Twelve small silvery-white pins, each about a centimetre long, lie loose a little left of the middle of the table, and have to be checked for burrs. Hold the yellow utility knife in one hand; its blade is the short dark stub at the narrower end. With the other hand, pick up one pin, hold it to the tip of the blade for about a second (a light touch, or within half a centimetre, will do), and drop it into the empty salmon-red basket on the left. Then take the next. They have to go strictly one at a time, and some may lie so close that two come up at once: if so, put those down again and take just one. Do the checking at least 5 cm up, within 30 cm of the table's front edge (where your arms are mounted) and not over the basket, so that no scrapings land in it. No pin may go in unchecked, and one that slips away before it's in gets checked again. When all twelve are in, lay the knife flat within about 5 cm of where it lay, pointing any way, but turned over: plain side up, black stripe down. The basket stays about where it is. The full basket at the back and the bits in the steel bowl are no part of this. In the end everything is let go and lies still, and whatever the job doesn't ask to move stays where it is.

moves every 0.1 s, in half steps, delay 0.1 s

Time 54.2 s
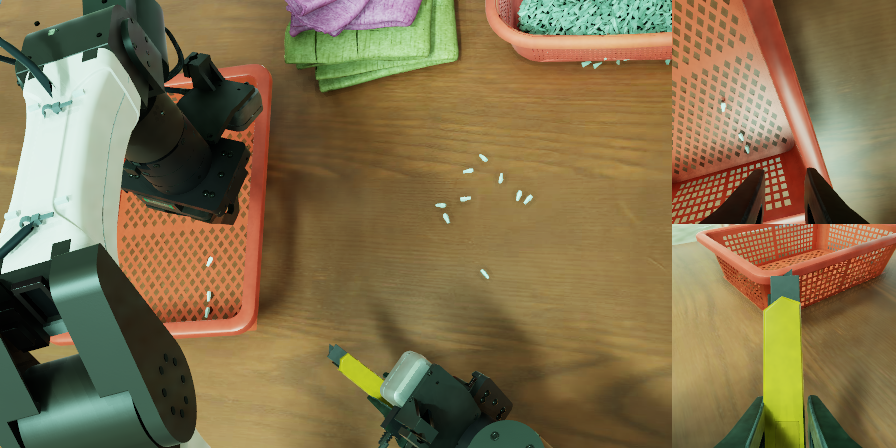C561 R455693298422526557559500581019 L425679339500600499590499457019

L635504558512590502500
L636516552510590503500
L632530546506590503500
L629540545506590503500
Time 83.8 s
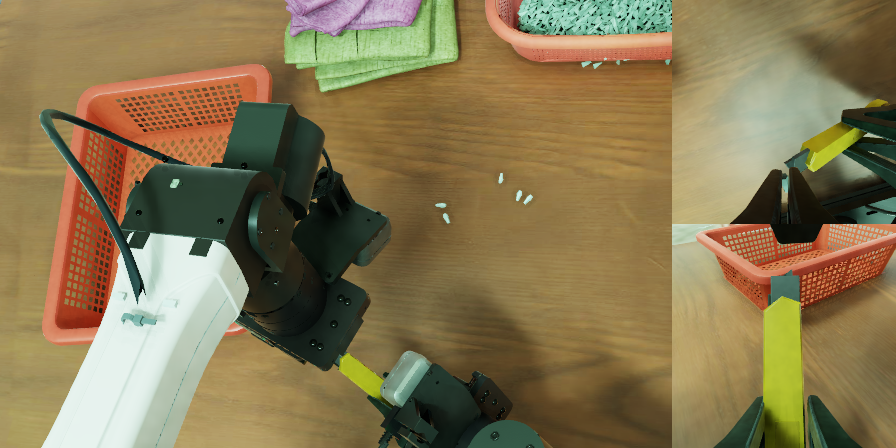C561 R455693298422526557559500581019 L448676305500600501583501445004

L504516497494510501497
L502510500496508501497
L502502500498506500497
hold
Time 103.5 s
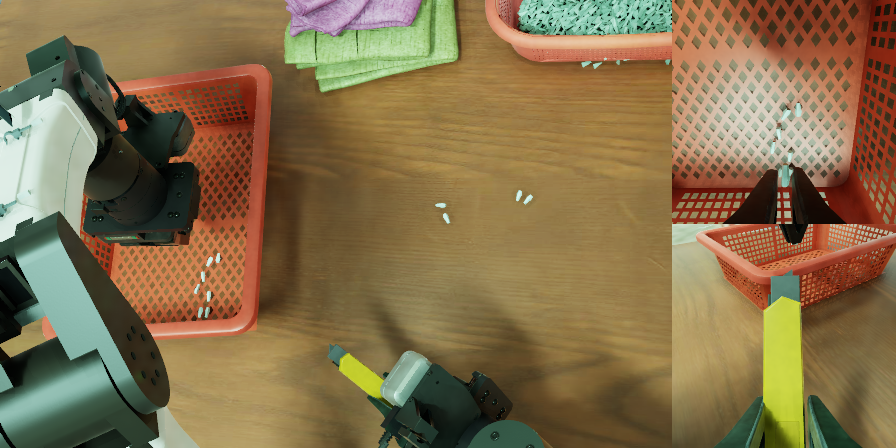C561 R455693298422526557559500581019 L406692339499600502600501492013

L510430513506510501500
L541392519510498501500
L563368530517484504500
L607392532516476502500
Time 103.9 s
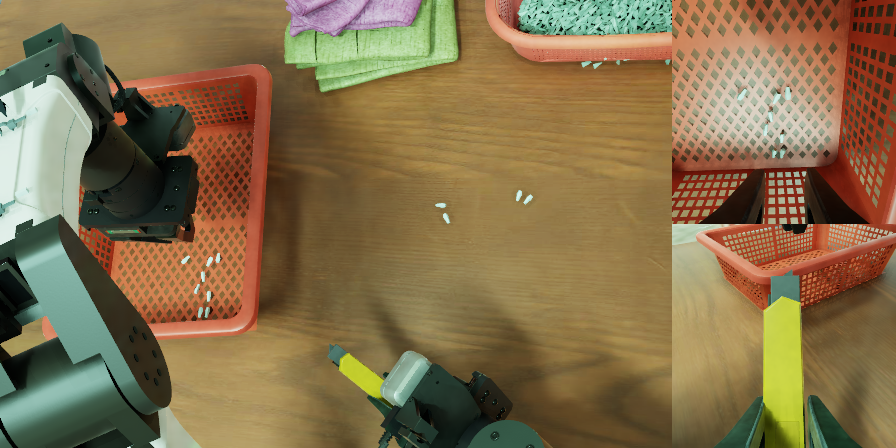C561 R455693298422526557559500581019 L410685338500600499600499491019

L633428530514468500500
L650502522502464498500
L652554517492460497500
L645576512490458497500
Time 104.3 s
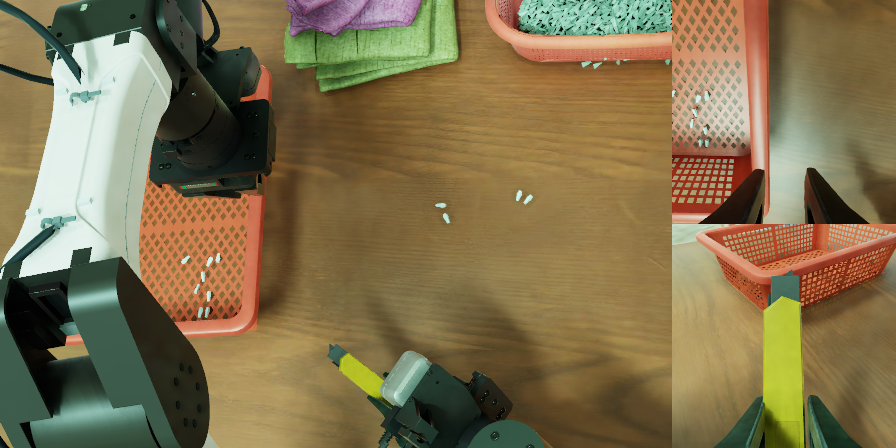C561 R455693298422526557559500581019 L434676342500600504600500498019

L640592507488456498500
L630606504490460499500
L622614505492464501500
L591626498488472502500
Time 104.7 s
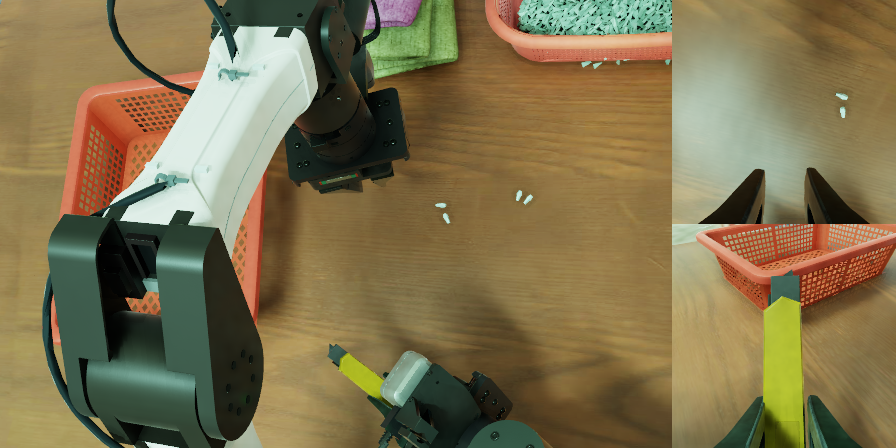C561 R455693298422526557559500581019 L459688346501600504599498512019

L559632492486478504500
L525608489486490504500
L506582487488498504500
L499552490492502503500
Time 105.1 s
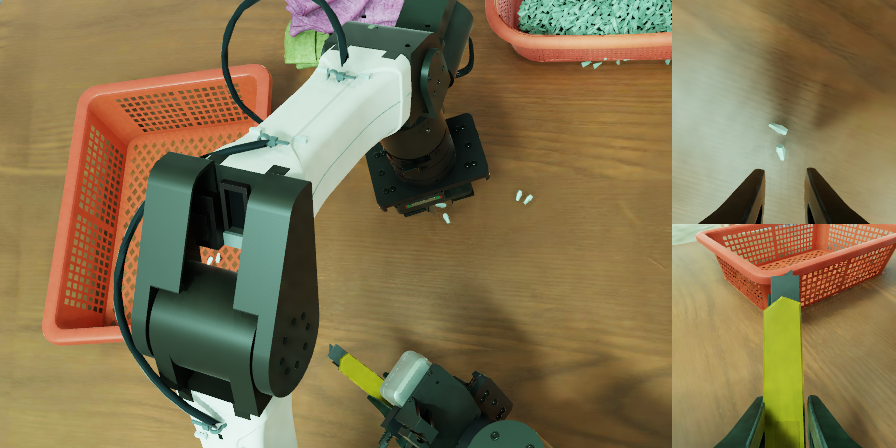C561 R455693298422526557559500581019 L470704346501600500598499519019

L495540493494502503500
L497528494
L497520494496502503500
L497518494
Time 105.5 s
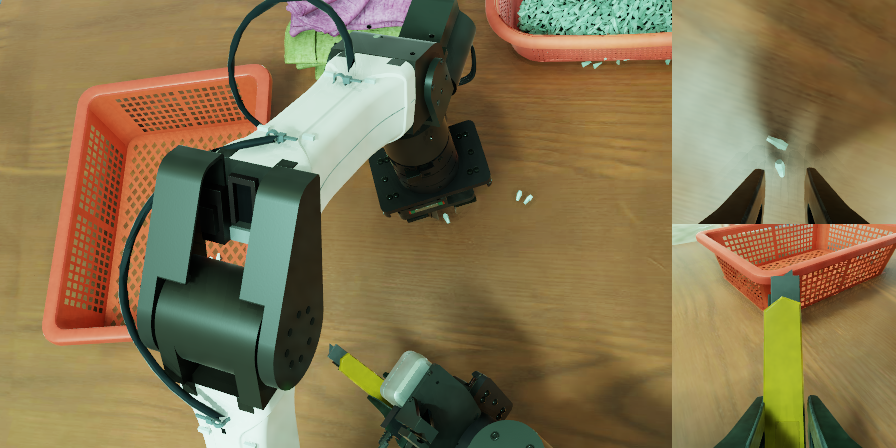C561 R455693298422526557559500581019 L470707346501600501598499519019

L497518494
L497518494
L497518494
L497518494
L497518494
L495516495
L495516497
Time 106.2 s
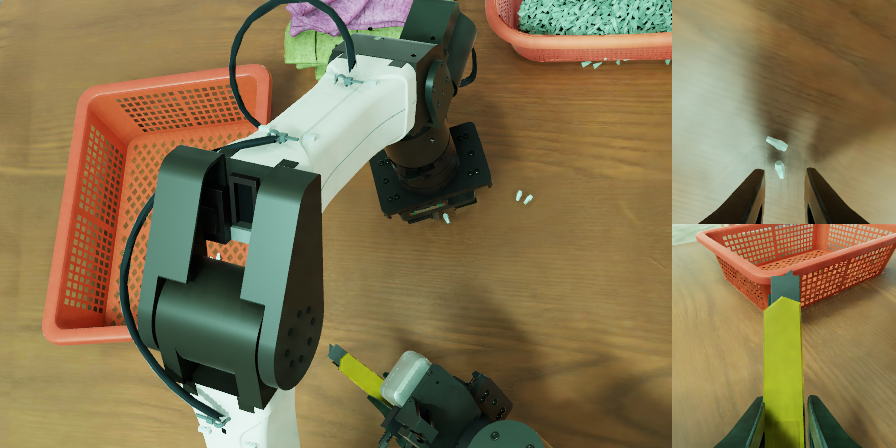C561 R455693298422526557559500581019 L470708346500600501598499519019

L497512496
L498508498
L498508498
L498508498
L498506498
L498508498
L498506498
L498506498
L498506498
L498508498
L498506498
L498506498
L498506498
L498506498
L498506498
L498506498
L498506498
L498508498
L497510496496500501500
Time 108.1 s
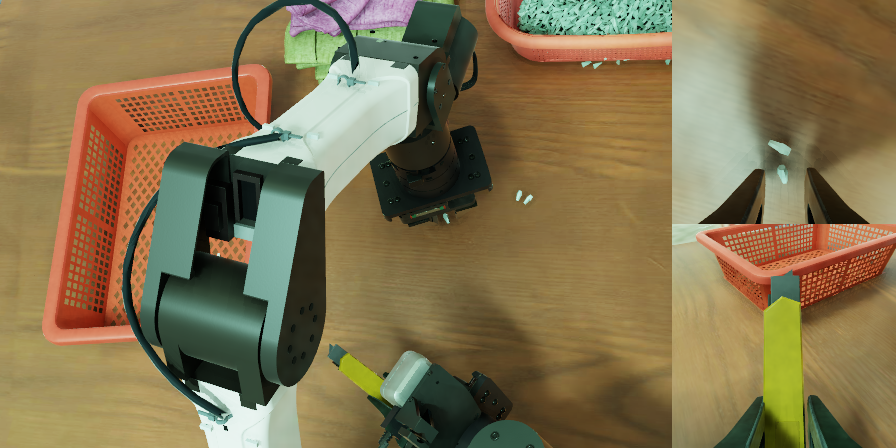C561 R455693298422526557559500581019 L470709345500600500598500519019

L497510496
L498508498
L500500500
L500498502500500500500
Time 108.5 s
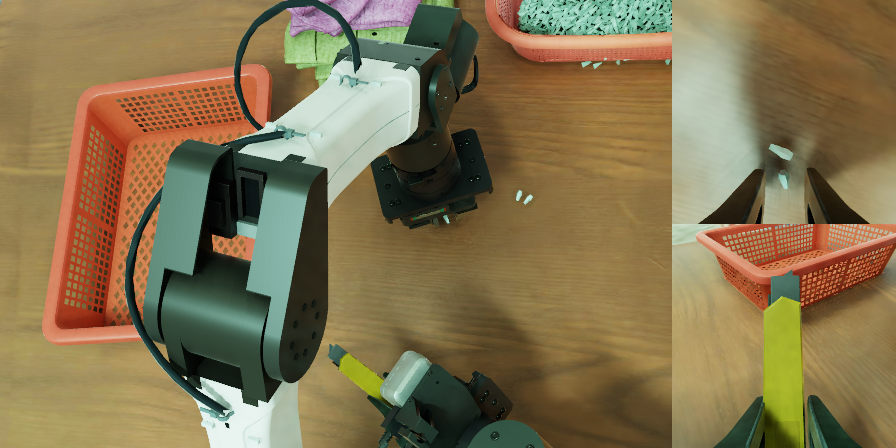C561 R455693298422526557559500581019 L470710345500600499598501519019

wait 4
L500498502500500500481
L500498502500500500481
L500498502500500498495
hold
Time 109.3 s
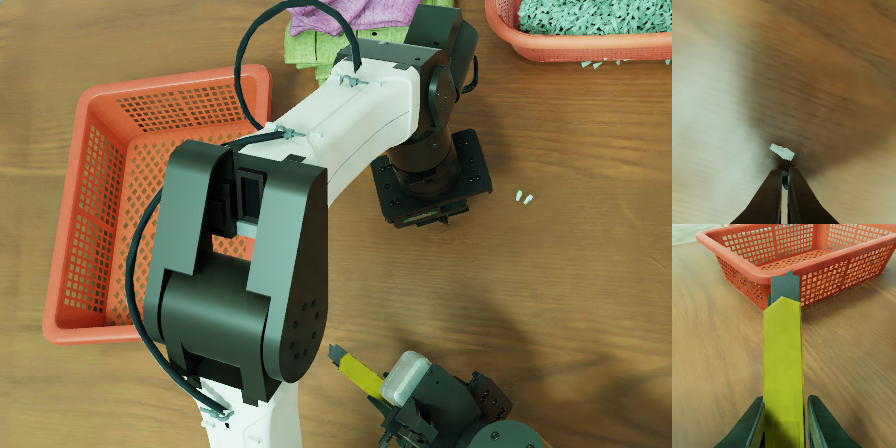C561 R455693298422526557559500581019 L470710345499600499598501519004

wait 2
L499448508506502497497
L498398516513502494497
L477372483511528494497
L457356453511554494497
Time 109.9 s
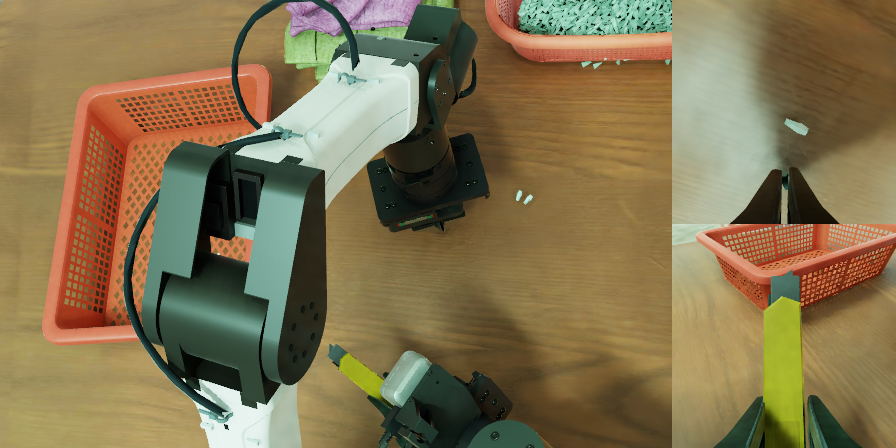C561 R455693298422526557559500581019 L469706342498600495598503517004

L442358417509580495497
L435378392508594497497
L433400378506604497497
L430412374507608495497
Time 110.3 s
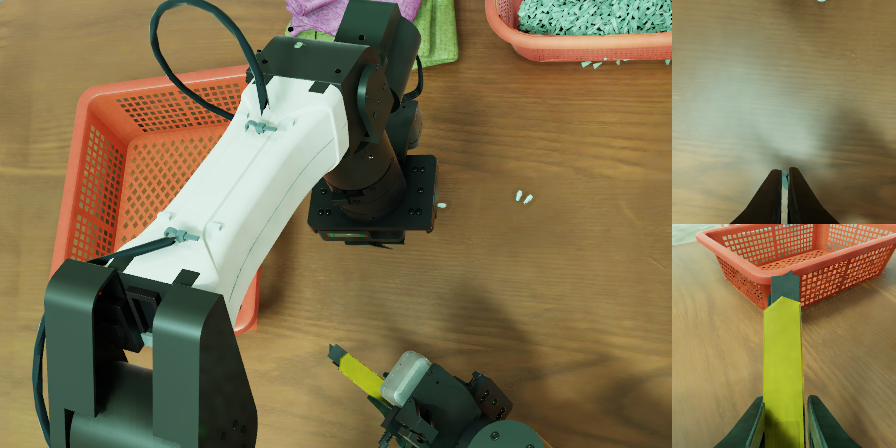C561 R455693298422526557559500581019 L460685327499600497598501481004

L435440384506582497497
L441464395506554497497
L461492435508530497497
L473508467512516496497
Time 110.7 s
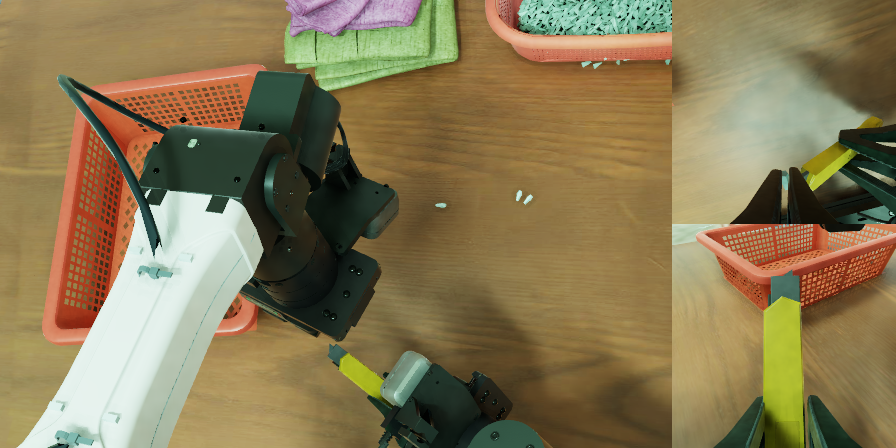C561 R455693298422526557559500581019 L449675308499600499585500447004

L492518487504512497497
L503524494496512501497
L506514497496508501497
L504510497
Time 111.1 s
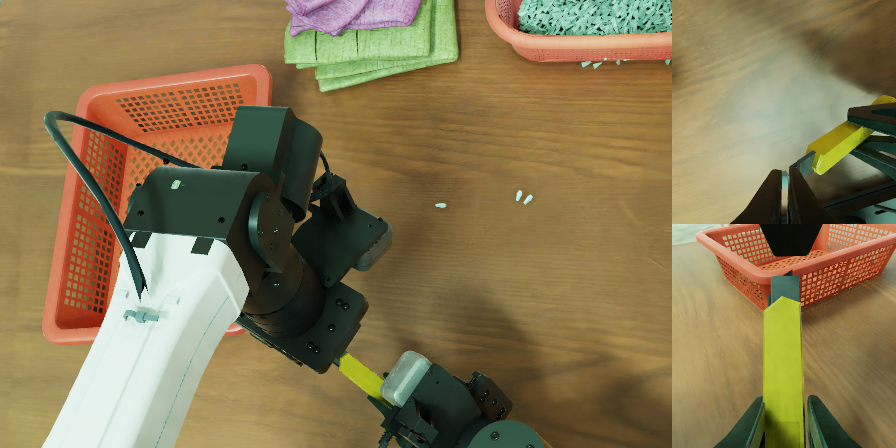C561 R455693298422526557559500581019 L447678305499600500581500442004

L504504497
L504502497
hold
hold
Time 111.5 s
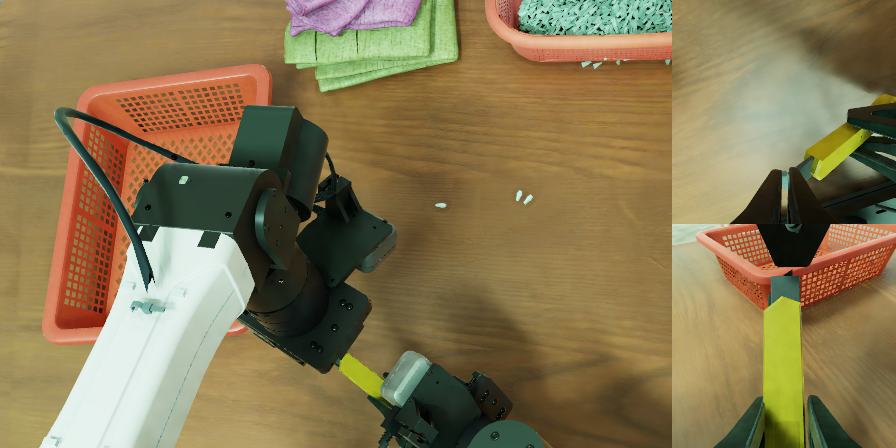C561 R455693298422526557559500581019 L448679305499600498581500441004

hold
hold
hold
hold
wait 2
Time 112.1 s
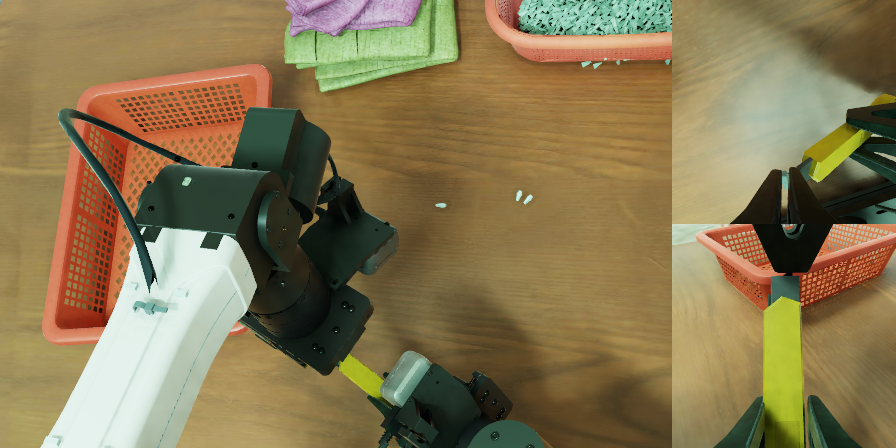C561 R455693298422526557559500581019 L448679305499600498580500441004

L500498500502488498497
L500498500502474498497
L500496500502468498497
L498496500502464500497
L498496500502464500497
L498498500502464500497
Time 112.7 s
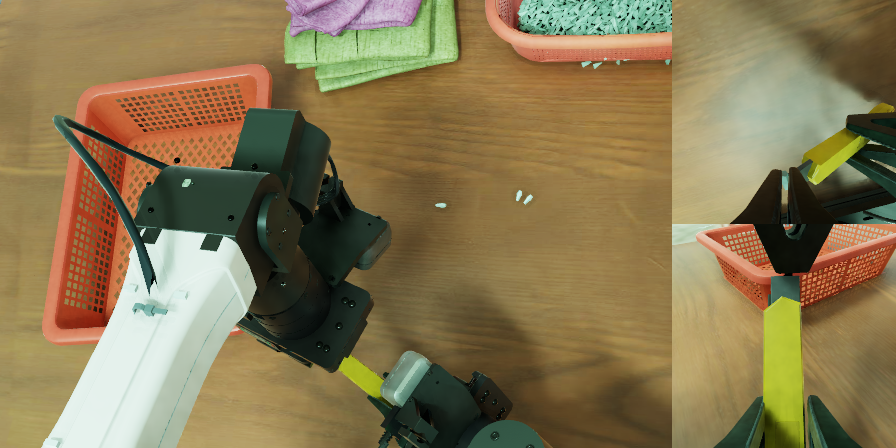C561 R455693298422526557559500581019 L448679305499600499587500450004

L475474511504470499497
L452448521504474499497
L413448554510474499497
L385462589518474500497
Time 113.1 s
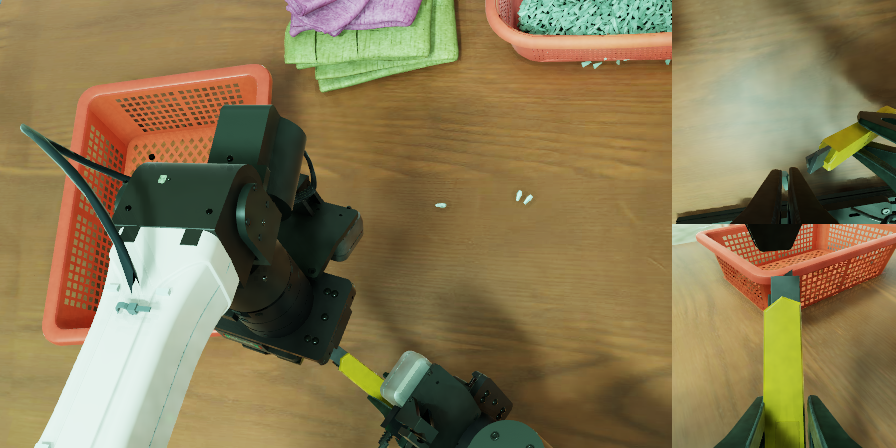C561 R455693298422526557559500581019 L443676306499600499593500464004

L363498590510476501497
L355520587504478501497
L355542579500478500497
L359558576502478500497
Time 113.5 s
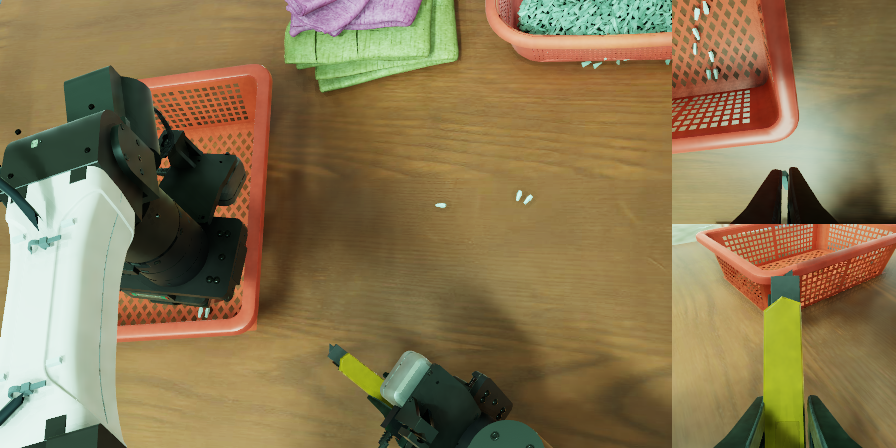C561 R455693298422526557559500581019 L421677319499600503598502482004

L391582545495486497497
L420598517491494495497
L454578502491500495517
L475562493493500495517
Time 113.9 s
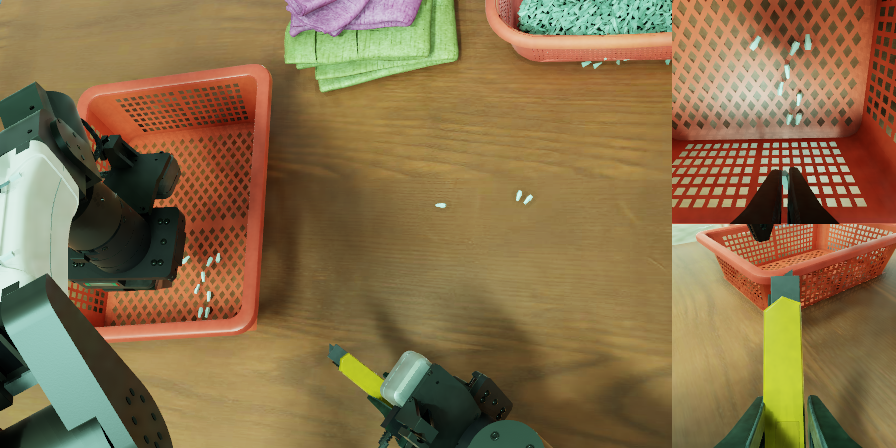C561 R455693298422526557559500581019 L404691327498600502600502491006

L495488505500504498512
L504428518508506501500
L530390528510526503500
L548370544517548506500
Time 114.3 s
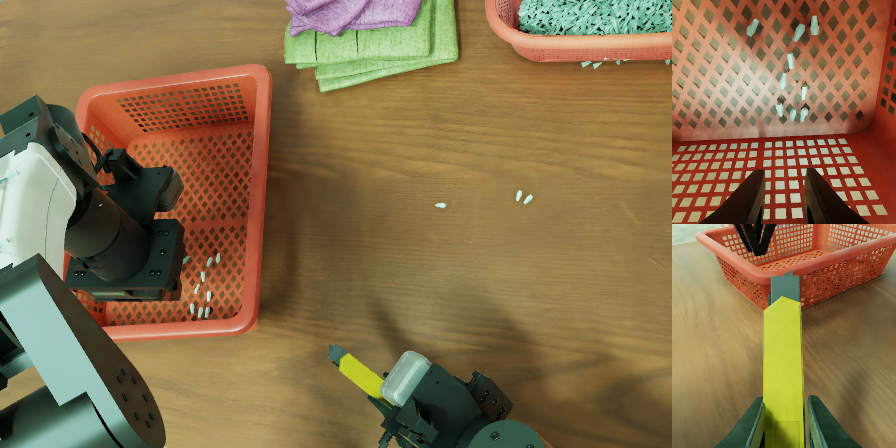C561 R455693298422526557559500581019 L404691326500600498599499488019

L588402552510574503500
L613442557504590499500
L628478565504598501500
L631494575508600503500
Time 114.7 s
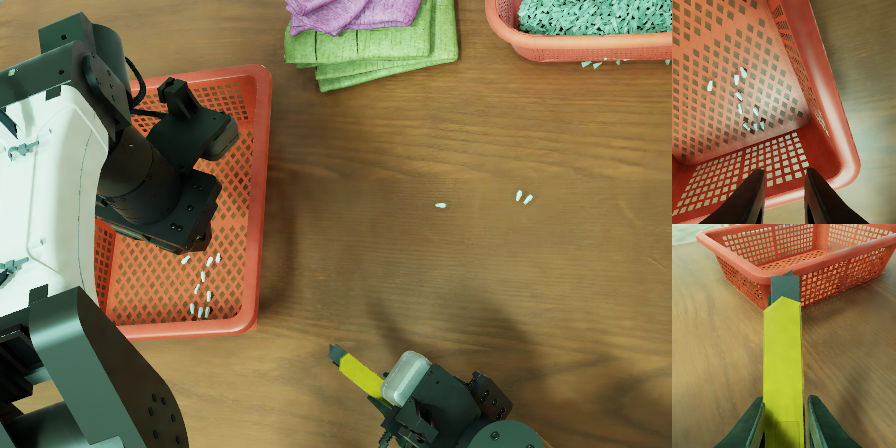C561 R455693298422526557559500581019 L419677333499600501587501451019

L633516568506600501500
L632526565504600501500
L631540559502600502500
L629550559502600502500
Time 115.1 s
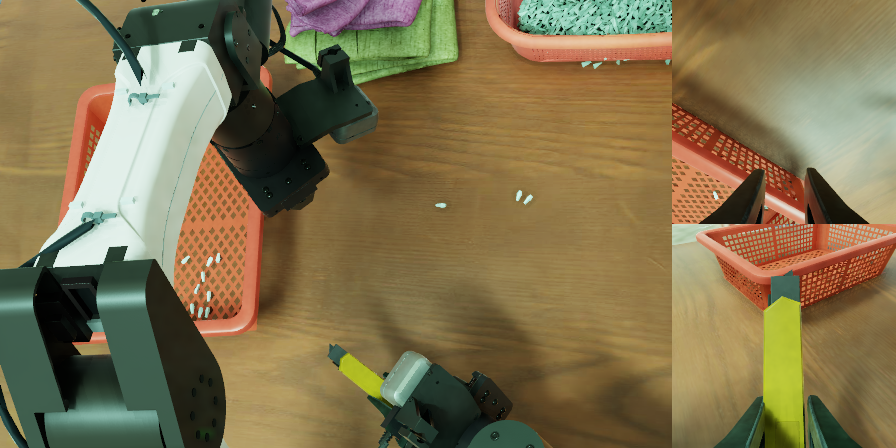C561 R455693298422526557559500581019 L443681342500600503548503412019

L621568554502580502500
L614582551502560502500
L580606523492528503500
L550624497484506504500
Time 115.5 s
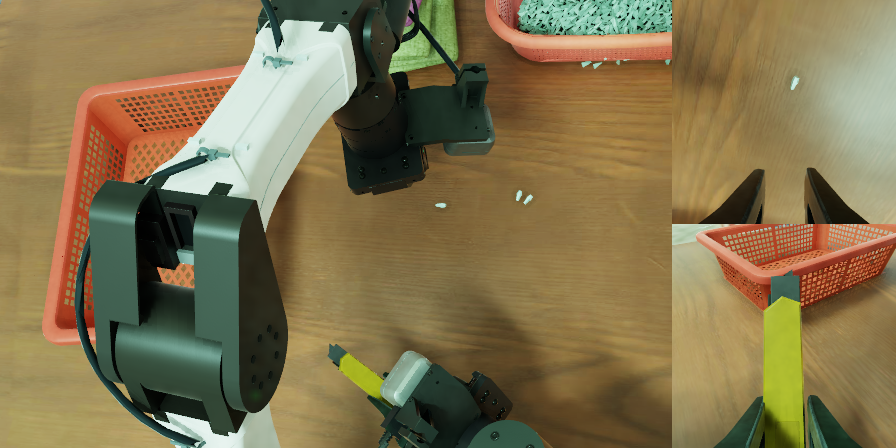C561 R455693298422526557559500581019 L464694349501600504508504400019

L519600491486500504500
L502574486488500504500
L497544492492500503500
L497530496
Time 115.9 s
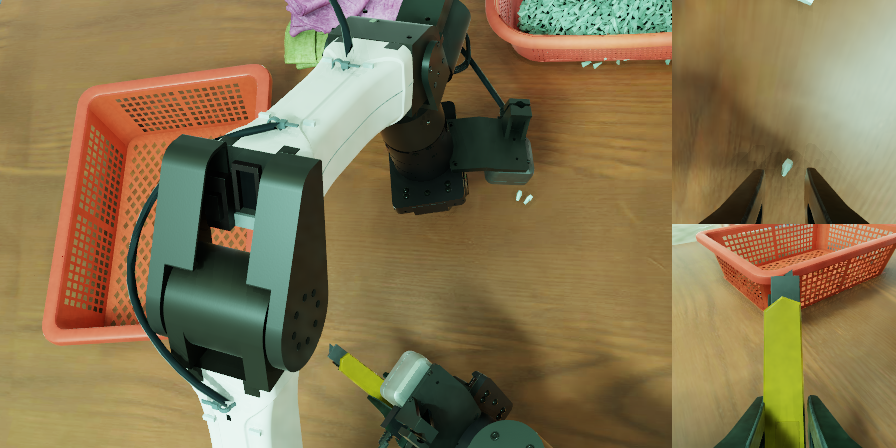C561 R455693298422526557559500581019 L468707349500600500503500400019

L498520498496498501500
L498512498498498500500
L497510496
L495510497
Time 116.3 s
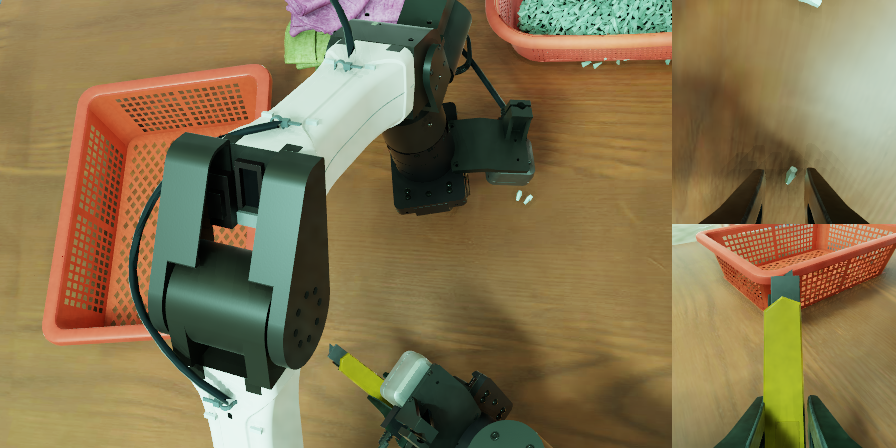C561 R455693298422526557559500581019 L469708350500600500503500400019

L498508498
L498506498
L498506498
L498506498
L498506498
L498506498
L498506498
L498506498
L498506498
L498506498
L498506498
L500506498
L500504498
L500504498
L500504500
L500504500
L500504500
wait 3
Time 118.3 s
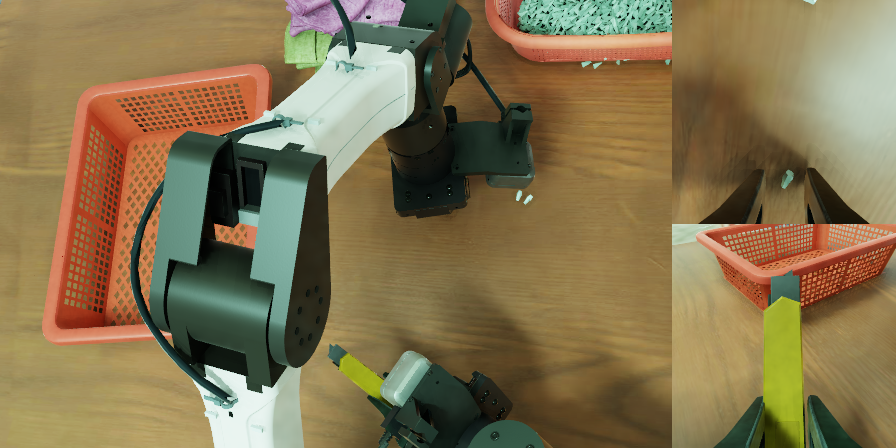C561 R455693298422526557559500581019 L468709349499600499503499400019

hold
hold
hold
L500498502502500500481
L500498502500500500481
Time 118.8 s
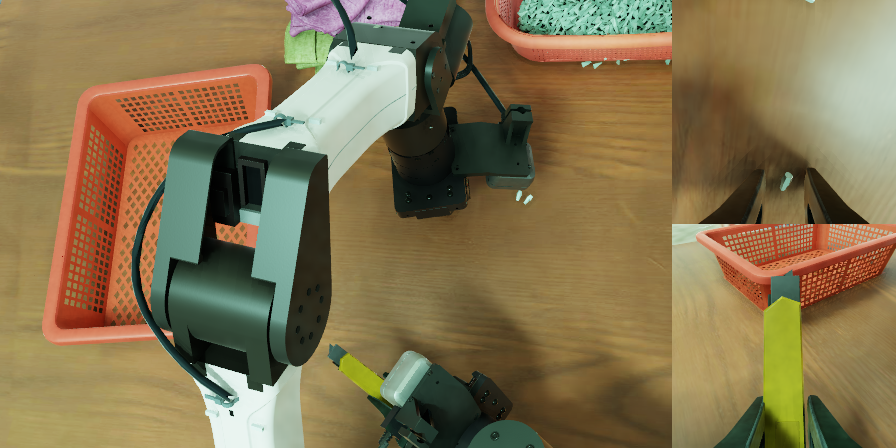C561 R455693298422526557559500581019 L468710349499600499503499400012

L500498500500500500495
hold
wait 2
L503450510508500497497
L504404516514500496497
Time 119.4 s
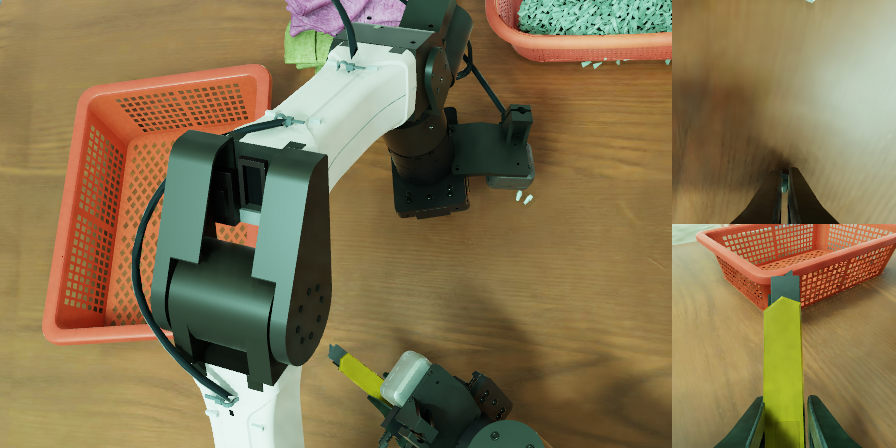C561 R455693298422526557559500581019 L468710349499600499503499400004

L482384486512468496497
L460374459510438497497
L450374428510416497497
L443392407506406497497
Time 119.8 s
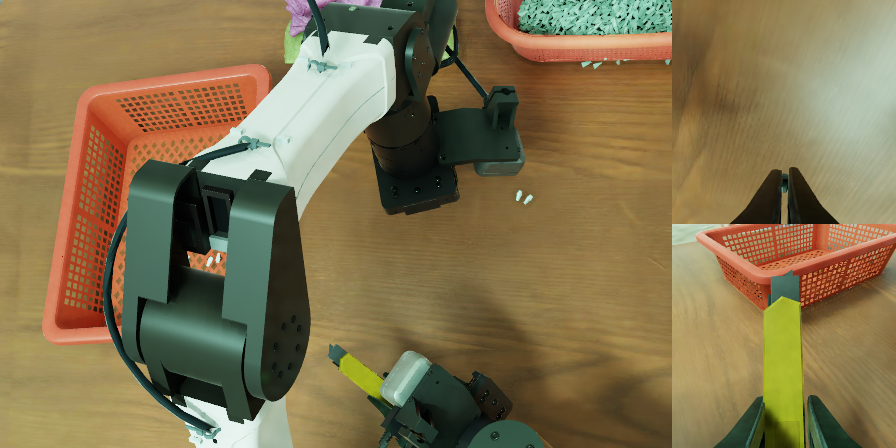C561 R455693298422526557559500581019 L465696343499600498519498402004

L447406394504404497497
L448414390506402497497
L446428384506404499497
L445440380506408499497
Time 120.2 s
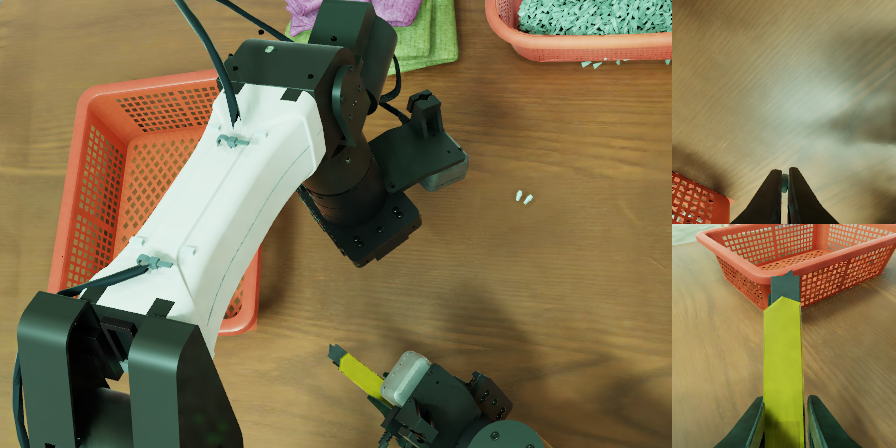C561 R455693298422526557559500581019 L457681325499600498560499420004

L446464390506438497497
L450482402506468499497
L465502438506488497497
L478512471510496497497
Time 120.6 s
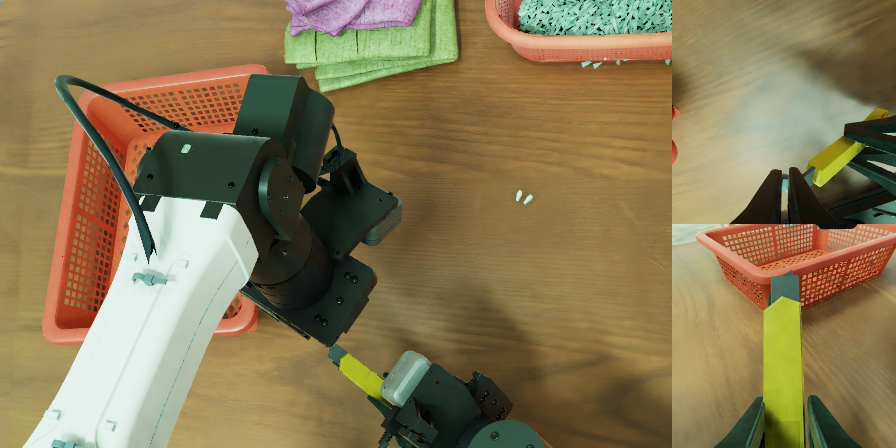C561 R455693298422526557559500581019 L449675308500600500581500441004

L492522487502502500497
L505526491496506501497
L505518493496506501497
L503512494496506501497
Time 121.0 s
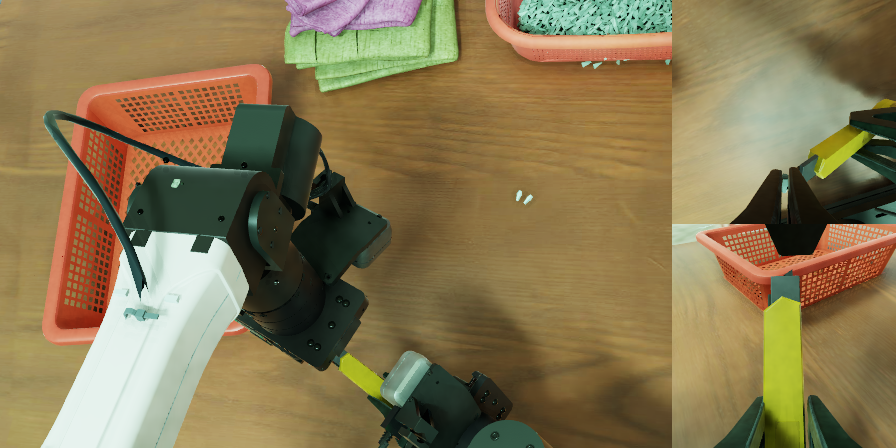C561 R455693298422526557559500581019 L447678306500600500582501442004

L501506494
L501504494
L501504494
L501504494
L501504494
L501504494
L501504494
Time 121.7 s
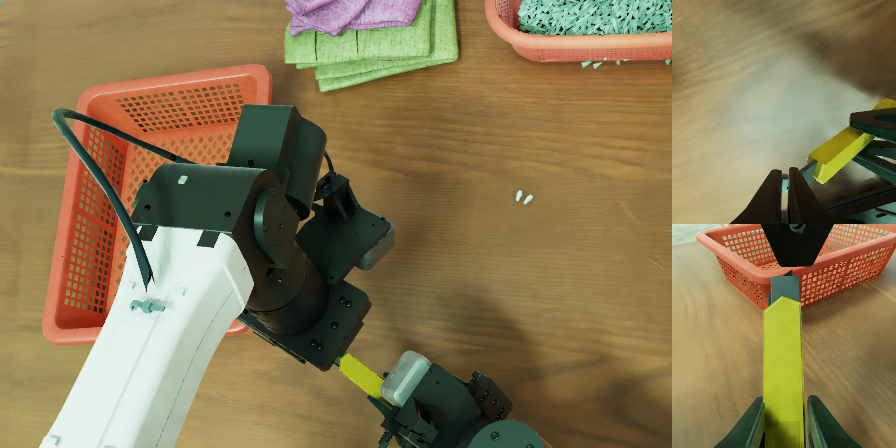C561 R455693298422526557559500581019 L448679306499600499581500442004

L502502498
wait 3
L502498500502488500497
L500498500502474500497
L500498500502468500497
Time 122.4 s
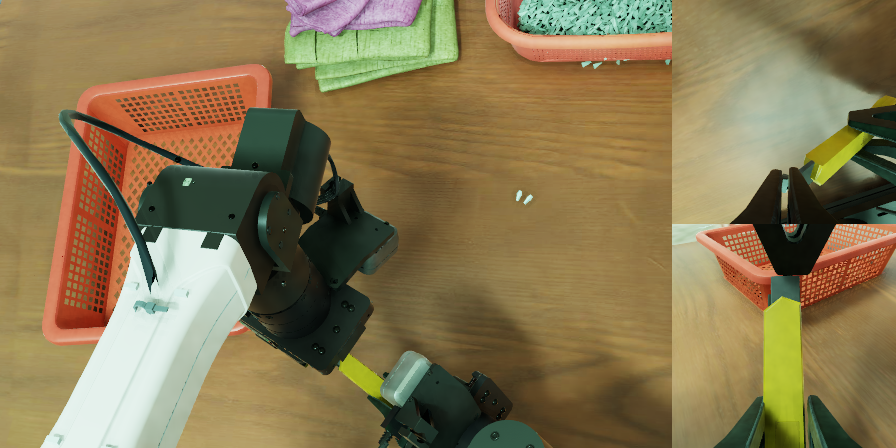C561 R455693298422526557559500581019 L448679305499600498581500442004

L500498500502464500497
L500498500502464500497
L500498500502464500497
L477472511504470499497
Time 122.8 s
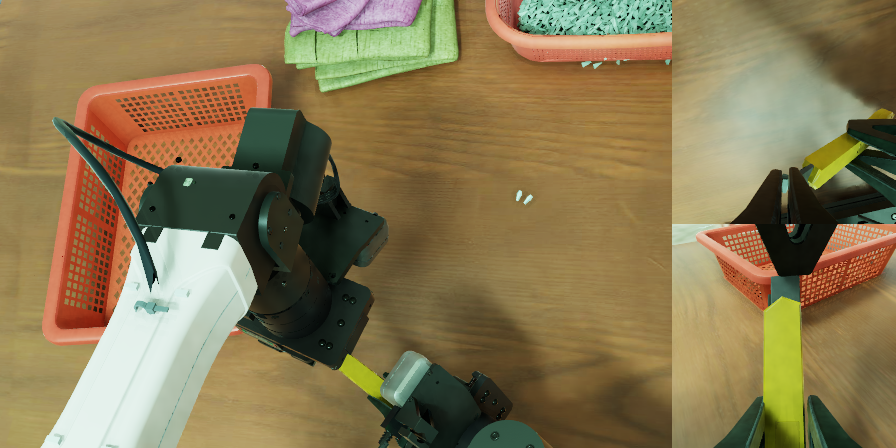C561 R455693298422526557559500581019 L448679305499600498589500454004

L453448523504476499497
L413448560512474498497
L386460596518474500497
L364496600510476501497
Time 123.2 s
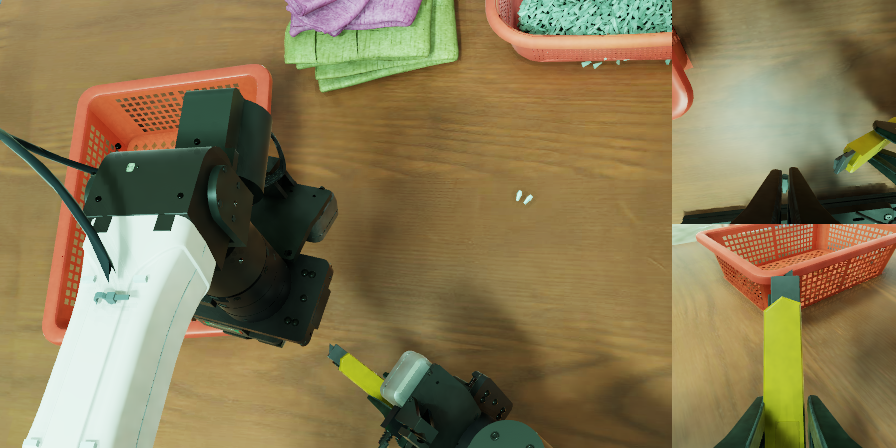C561 R455693298422526557559500581019 L439675310500600501595501469004

L356514599506478501497
L357538590502478502497
L361552588504478501497
L391578555498486498497
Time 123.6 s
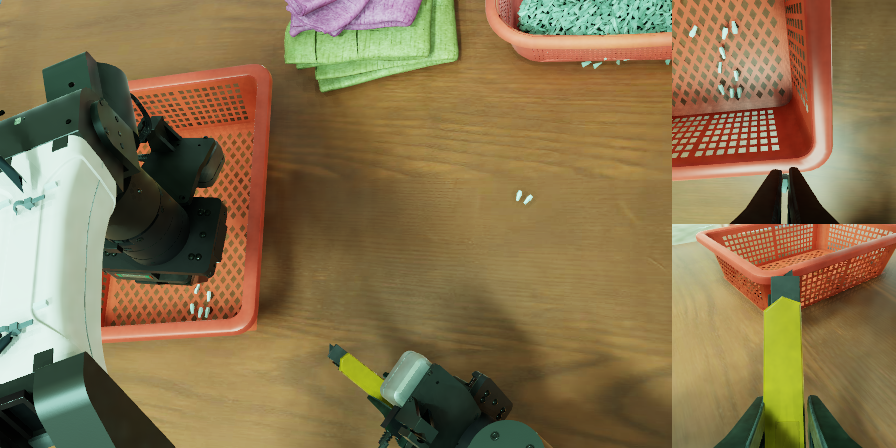C561 R455693298422526557559500581019 L416680325499600502599502486004

L419594525491492495497
L450574507493498495517
L470554500495500497517
L493482507504504499512
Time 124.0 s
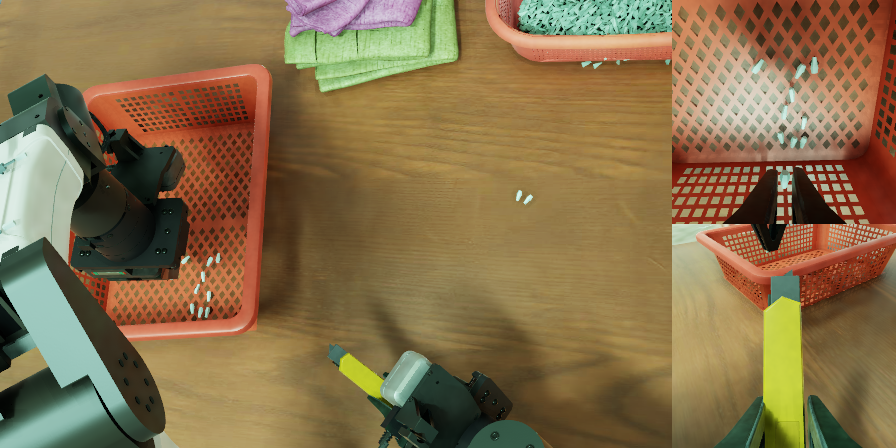C561 R455693298422526557559500581019 L403694331499600500600501491013

L509424519510506503500
L538388527511528505500
L560366540517550506500
L597384545517580506500
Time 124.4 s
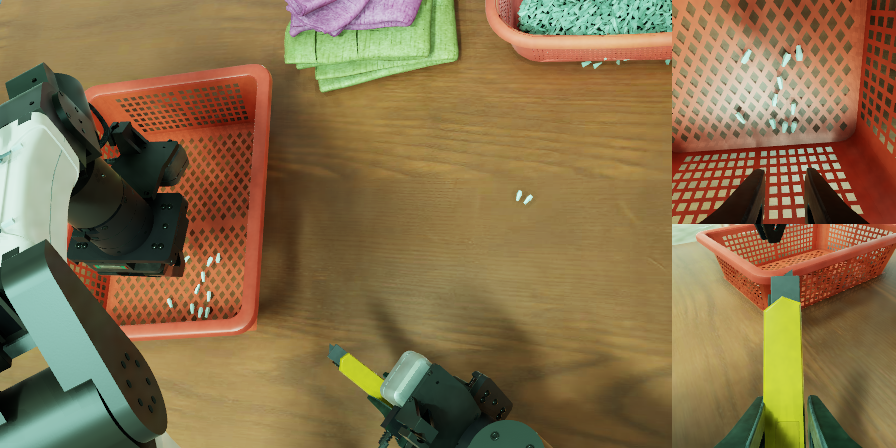C561 R455693298422526557559500581019 L407687331501600497598499483019

L617412544515598504500
L635458542506610503500
L639488541502614500500
L640502549504616501500
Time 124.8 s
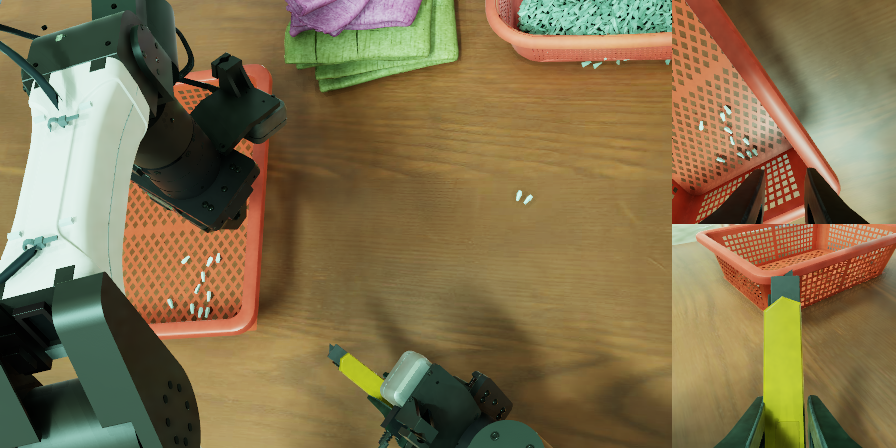C561 R455693298422526557559500581019 L428677337499600501576501436019

L641512559508616503500
L643522553506618503500
L642524551506618501500
L638536546505618503500
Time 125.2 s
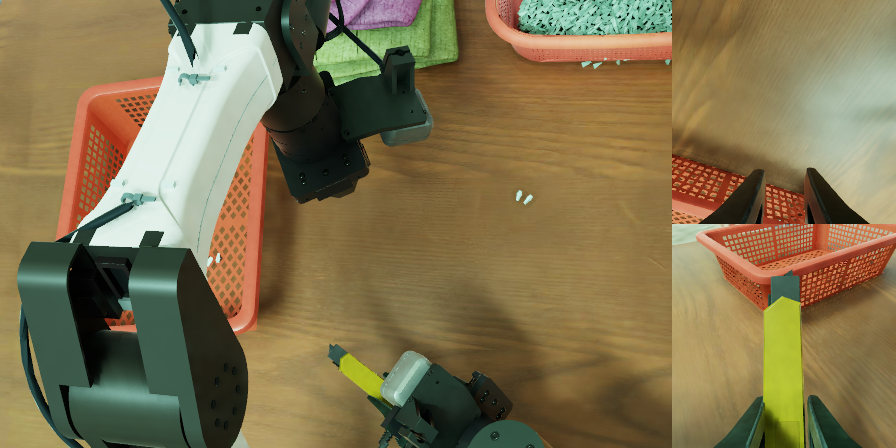C561 R455693298422526557559500581019 L453681344500600502523502403019

L635544544505618503500
L629560541504582501500
L623572542504546499500
L587598518494516503500
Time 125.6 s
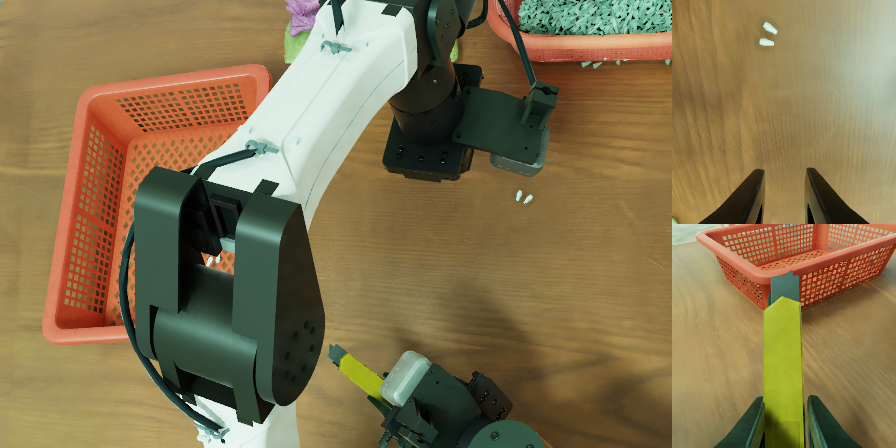C561 R455693298422526557559500581019 L476690349501600503469503405019

L556620496487504506500
L525596492489500506500
L507568495493502505500
L497538496
